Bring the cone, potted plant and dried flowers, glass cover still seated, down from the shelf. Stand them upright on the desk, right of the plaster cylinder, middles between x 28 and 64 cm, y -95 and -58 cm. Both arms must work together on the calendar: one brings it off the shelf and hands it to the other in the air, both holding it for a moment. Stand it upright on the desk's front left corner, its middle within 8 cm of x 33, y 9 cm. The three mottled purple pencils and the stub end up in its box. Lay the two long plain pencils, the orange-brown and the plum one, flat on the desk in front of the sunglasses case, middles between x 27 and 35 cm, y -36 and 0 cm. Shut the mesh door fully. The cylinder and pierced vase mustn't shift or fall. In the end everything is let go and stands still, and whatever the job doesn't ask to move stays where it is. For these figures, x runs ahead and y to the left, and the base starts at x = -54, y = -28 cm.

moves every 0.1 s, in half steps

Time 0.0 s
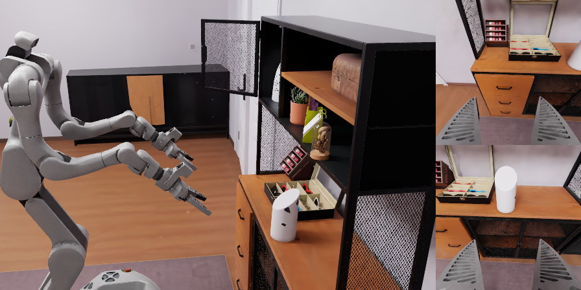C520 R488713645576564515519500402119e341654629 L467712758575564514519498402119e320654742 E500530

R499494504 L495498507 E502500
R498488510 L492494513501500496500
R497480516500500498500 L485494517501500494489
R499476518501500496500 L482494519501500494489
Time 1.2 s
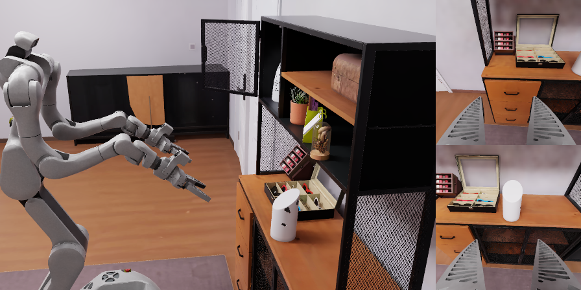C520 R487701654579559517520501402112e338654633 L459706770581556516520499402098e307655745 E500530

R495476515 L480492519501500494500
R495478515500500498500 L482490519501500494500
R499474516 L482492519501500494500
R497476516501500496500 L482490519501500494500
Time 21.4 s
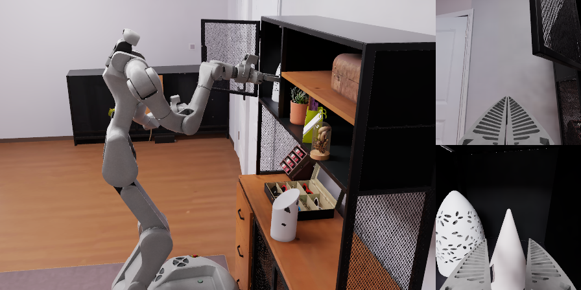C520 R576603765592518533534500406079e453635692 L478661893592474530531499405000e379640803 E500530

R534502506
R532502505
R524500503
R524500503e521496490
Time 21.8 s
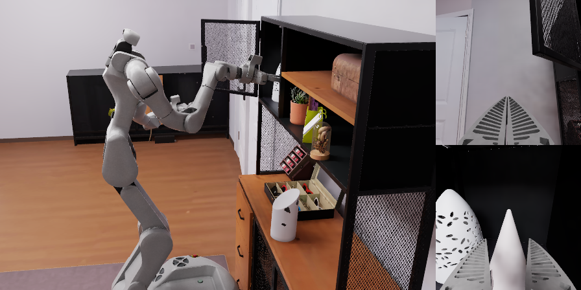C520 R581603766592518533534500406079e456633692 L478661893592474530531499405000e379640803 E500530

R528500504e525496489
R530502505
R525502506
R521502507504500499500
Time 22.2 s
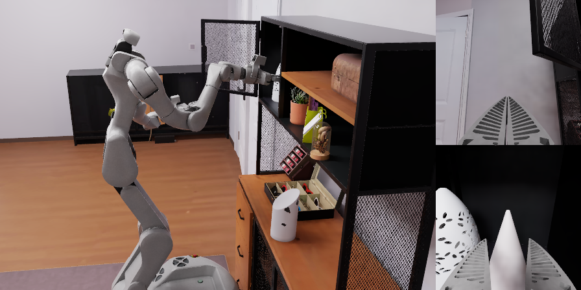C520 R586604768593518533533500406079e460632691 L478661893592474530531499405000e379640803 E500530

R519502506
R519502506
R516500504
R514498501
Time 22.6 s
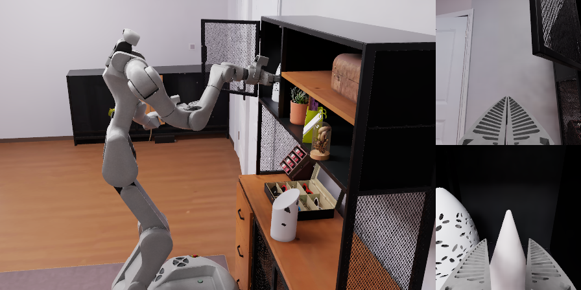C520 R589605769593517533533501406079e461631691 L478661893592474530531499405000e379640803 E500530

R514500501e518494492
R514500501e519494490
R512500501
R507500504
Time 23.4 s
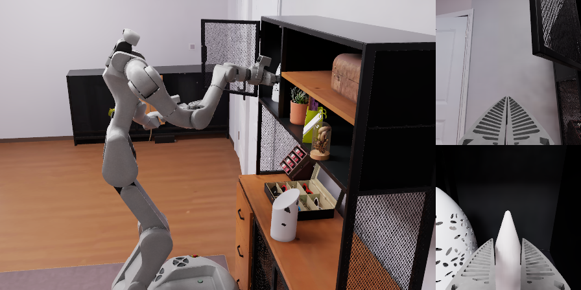C520 R592605769593517533533501406054e464630690 L478661893592474530531499405000e379640803 E500530

R499500504502498500460
R499500504501498502460
R497500503500500502460
R498494500
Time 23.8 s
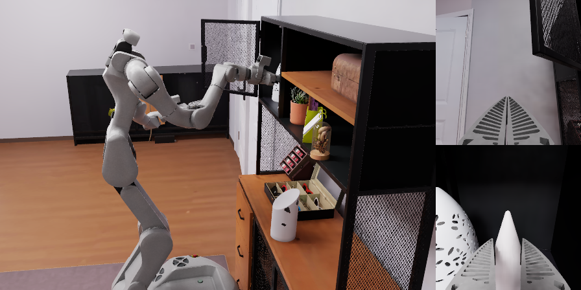C520 R591605769593518533534501406054e464630690 L478661893592474530531499405000e379640803 E500530

R497490495
R496482493
R496476489
R498480491
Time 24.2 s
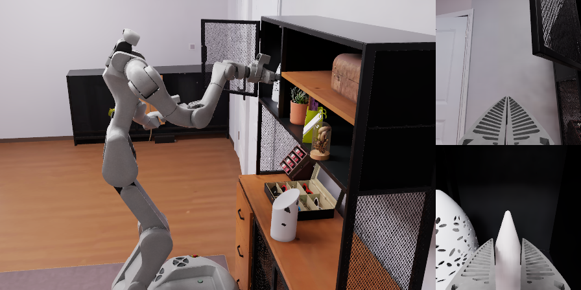C520 R590602769593518533534500406054e464629691 L478661893592474530531499405000e379640803 E500530

R499486494
R501492496
R501494496
R501496496
R501496496
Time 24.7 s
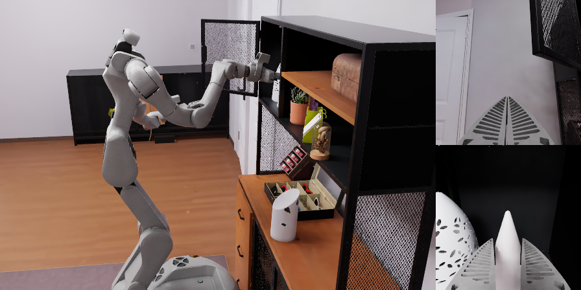C520 R590601768593518533534500406054e464629691 L478661893592474530531499405000e379640803 E500530

R503496497
hold
hold
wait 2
R492500498500498500490 L502490500
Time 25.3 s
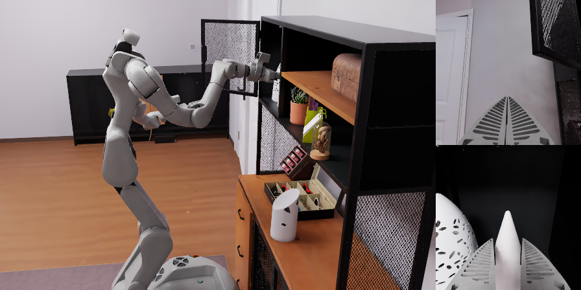C520 R590601768593518533533501406054e464629691 L478660894592474530531499405000e378640802 E500530

R483500494 L503482503
R475504492500496500490 L504480501
R471508491 L504480499
R471508493500496500490 L504480499500500500500
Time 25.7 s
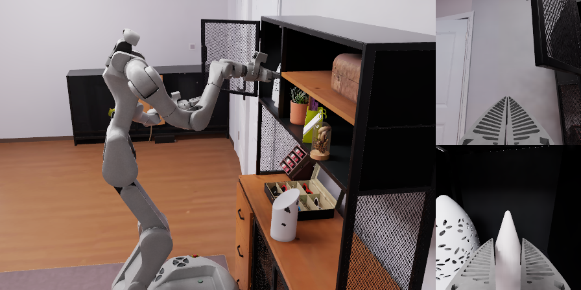C520 R586600766592517535535501406054e463632690 L479654894591473530531499405000e375640801 E500530

R468506495 L504480499
R468506497500496500490 L504478501
R466506496 L504476499
R474508496500496502490 L502484500
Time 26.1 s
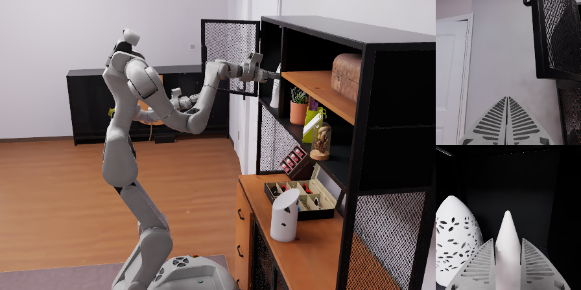C520 R580600765591517537537501407054e460635688 L481649894591473530531499405000e372640800 E500530

R474508498 L498484500
R472506496500496500490 L498478501
R468506495500494500490 L498474500
R466508496498494500490 L498474500
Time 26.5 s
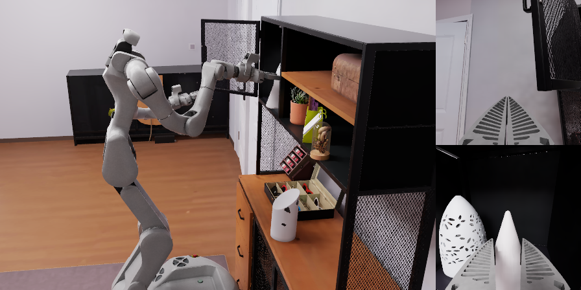C520 R575600763590517539540501408054e458637687 L481644894592473530531500405000e368639799 E500530

R468506497498494500490 L498474500498498500500
R467506499 L498474501
R468506497500496502490 L496474501
R473506500 L496482501
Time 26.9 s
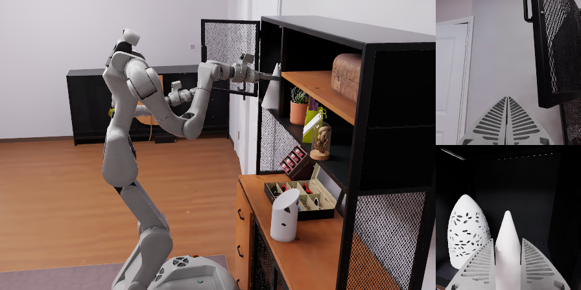C520 R569600763589517542542501409054e455639686 L481638894591473531532499405000e365638798 E500530

R474506496500494500490 L499484498
R473506494500492500490 L497482495
R469508493500490502490 L497480493
R469506493500490502490 L496482493
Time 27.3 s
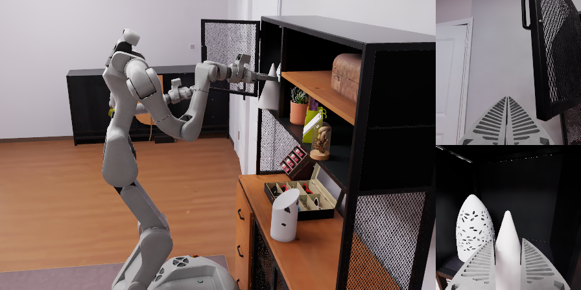C520 R564600761587517546547501412054e454641684 L481634893591473531532499405000e362637797 E500530

R469506493500490500490 L496482493
R471508491500490500490 L496482493
R471508491500492500490 L497482493
R477508493498494500490 L497488495
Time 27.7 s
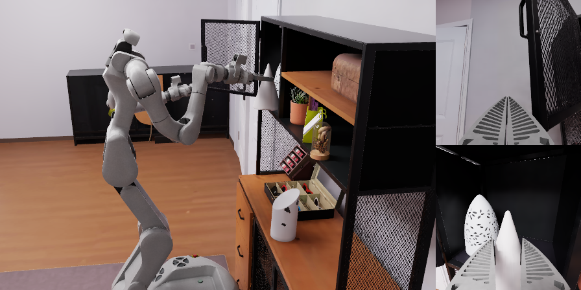C520 R558600760584517551552501415054e453643681 L481630892591473531532499405000e359636796 E500530

R477508495500492502490 L497496485
R476508490500490502490 L495502476
R471506491500490500490 L494504472
R470508489498490500490 L497506470
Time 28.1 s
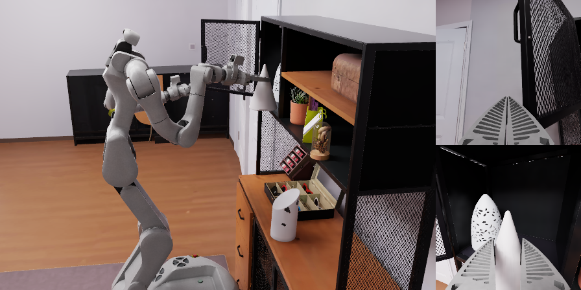C520 R553601759580517557558501418054e453645678 L479629888591473532532499405000e356636793 E500530

R470508489500490500490 L497508469
R477506482498492500490 L500506463
R474506488500492500490 L502506464
R489506479 L498506465
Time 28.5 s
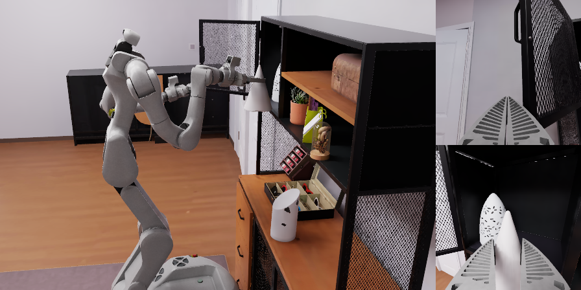C520 R548601757576517562563501422054e455647671 L477629884590473534534498406000e352636788 E500530

R491510477500498500490 L499506461500506502500
R491512477 L500506457501506502500
R493512478500496502490e507508463 L498508456501506502500
R493514478e508508457 L499508454500506502500
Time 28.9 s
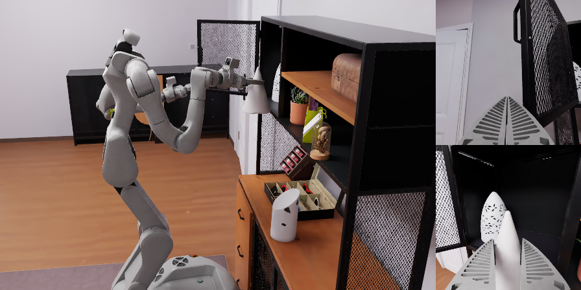C520 R546603753575518564565501424054e455648666 L474629879590473533534498406000e348636784 E500530

R499510471 L501508453500508502500
R496510474 L503508453500508502500
R496510485 L505508462500506502500
R498510483e508504452 L504508460500508502500
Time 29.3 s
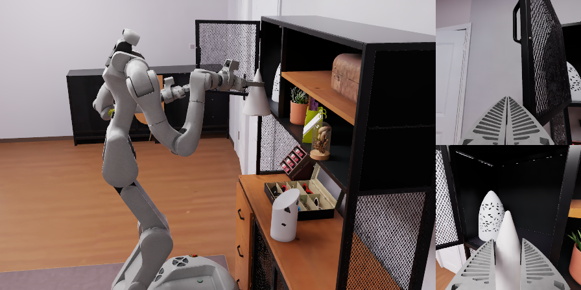C520 R545604749575518564565501424054e455649660 L472629874591473532532498405000e345635781 E500530

R499510477e511504439 L502508457500510502500
R508512467 L499508454500510502500
R505512470 L499508454501508502500
R500514473 L498506456501508502500
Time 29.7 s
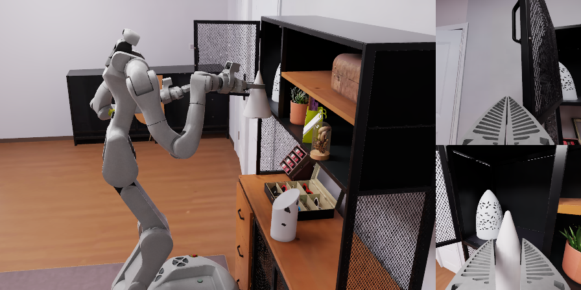C520 R546606743575517564565501424054e457650650 L470629869592473529529499404000e343634779 E500530

R500514473e498502440 L496506458500508502500
R500516473e498498434 L496508458500508502500
R504512474 L498506467500508500500
R501514480 L497506468500508500500
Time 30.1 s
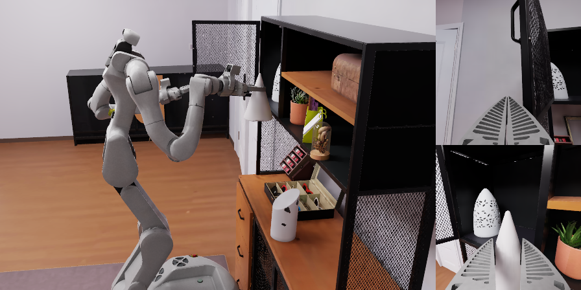C520 R546607738575518564565501424054e456650641 L469629863593473525525499403000e341633776 E500530

R499512477500500500490 L496506466500506502500
R503514472e489496444 L494506464500506502500
R503514470e490492440 L494506464500506502500
R503516472500502500490 L494504466498506500500
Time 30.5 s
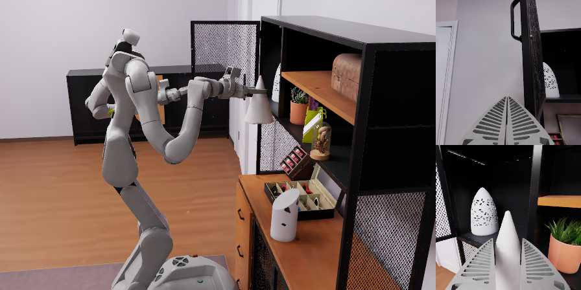C520 R547609732576517563564501423054e453649632 L468630856594474521521499402000e339631774 E500530

R500516473 L489502469498506500500
R503514472 L489502471
R501512478e488492464 L491500477500504500500
R501512478e488492464 L493500476
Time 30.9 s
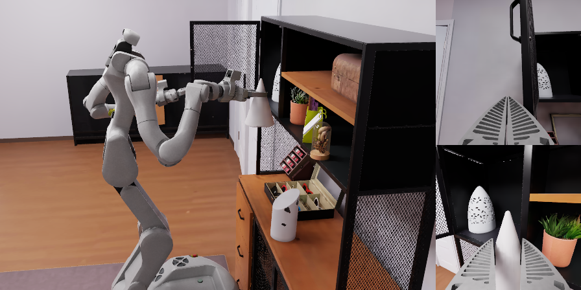C520 R547611727576517562563501423054e449648625 L467630851595474518518499402000e337630772 E500530

R502512476 L494502474500504500500
R500514473500502502490 L493502470500506500500
R503514472 L493502470500506500500
R500514473 L493500470500506500500
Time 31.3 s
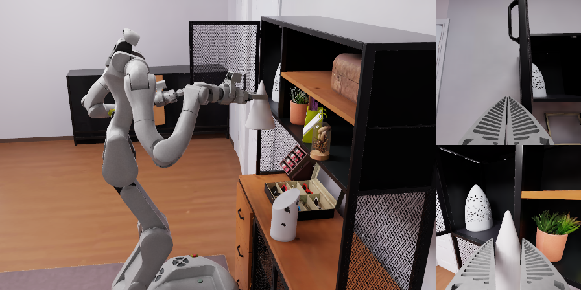C520 R547613722577518562563501422054e446648620 L465630845595474514514499401000e335629770 E500530

R500514473 L493500470
R503514470 L493500470500504500500
R501512478 L493502476
R501514480 L495504476500506500500
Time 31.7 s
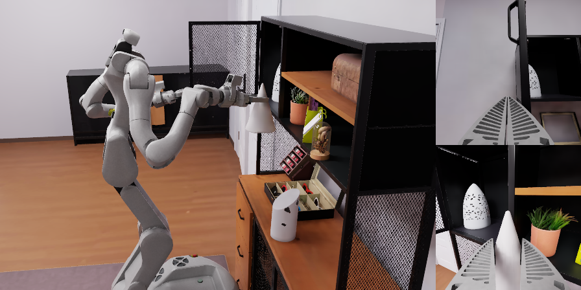C520 R548615717577518562563501422054e441647615 L464630840596473511512499401000e334628768 E500530

R502512476 L497502470500506500500
R503514472500502500490 L497502470498506501500
R503516472 L497502468498506501500
R503514472 L497504468500506500500e497498485
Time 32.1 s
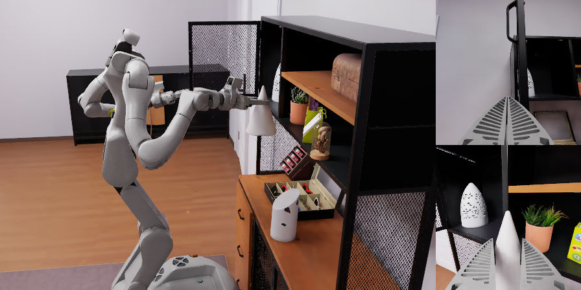C520 R548616712577517561562501422054e435646612 L464630834596474507507499400000e333626767 E500530

R503514470 L497502468500506500500
R503516470500502500490 L497502468500506500500
R503516478 L498504473
R503516478 L500504475500504502500
